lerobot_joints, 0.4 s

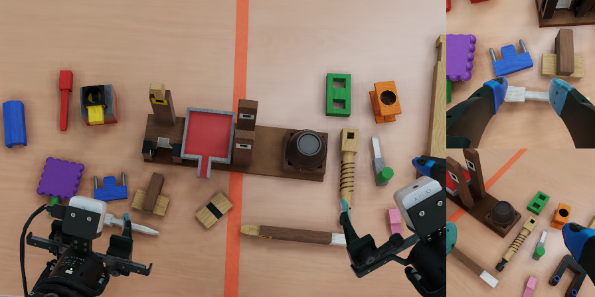R joints -43 30 12 116 16 24 -5, 219 -178 194, 79 40 -47, 50 -86 11, 92. L joints 27 -31 22 85 -26 7 -5, 203 167 44, 76 -19 -62, -22 -97 2, 38. Camera 44 4 914, 29 1 -96, 3 -100 0
{"right_j1.pos": -43.4, "right_j2.pos": 29.9, "right_j3.pos": 12.3, "right_j4.pos": 115.6, "right_j5.pos": 16.2, "right_j6.pos": 24.0, "right_j7.pos": -5.1, "right_grip.pos": 100, "left_j1.pos": 27.4, "left_j2.pos": -30.8, "left_j3.pos": 22.4, "left_j4.pos": 84.8, "left_j5.pos": -26.2, "left_j6.pos": 7.2, "left_j7.pos": -5.1, "left_grip.pos": 41}

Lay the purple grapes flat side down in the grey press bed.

{"right_j1.pos": -43.4, "right_j2.pos": 29.9, "right_j3.pos": 12.3, "right_j4.pos": 115.6, "right_j5.pos": 16.2, "right_j6.pos": 24.0, "right_j7.pos": -5.1, "right_grip.pos": 100, "left_j1.pos": 30.8, "left_j2.pos": -41.7, "left_j3.pos": 15.4, "left_j4.pos": 90.8, "left_j5.pos": -35.1, "left_j6.pos": 3.6, "left_j7.pos": 7.6, "left_grip.pos": 42}
